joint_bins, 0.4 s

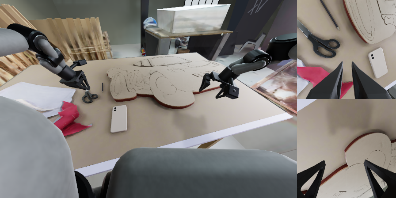R joints -75 75 -68 -100 -19 -59 -53, 420 -237 126, 6 25 -97, 24 94 26, 88. L joints -75 76 -67 -87 74 63 -31, 453 395 119, 23 -25 -94, -21 -96 21, 20. Torso joints 706. Base. Camera 67 61 442, 69 1 -72, 2 -100 1

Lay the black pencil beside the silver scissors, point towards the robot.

done
